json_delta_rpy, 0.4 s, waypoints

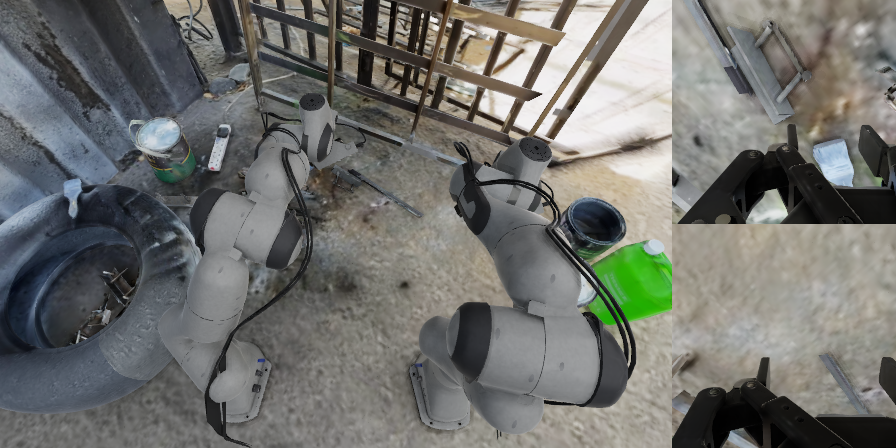R 425 -389 249, 13 5 -99, -33 95 1, 82. L 668 62 157, 16 -6 -98, -43 89 -12, 51. Camera -115 -15 1190, 46 3 -89, 3 -100 -2

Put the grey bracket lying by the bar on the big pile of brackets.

{"right": {"position": {"x": -38.7, "y": -21.1, "z": 25.9}, "rotation": {"roll": -0.3, "pitch": 0.0, "yaw": -8.5}, "grip": 0.96}, "left": {"position": {"x": 26.3, "y": -58.1, "z": -42.9}, "rotation": {"roll": 2.3, "pitch": 6.9, "yaw": 21.0}, "grip": 0.48}}
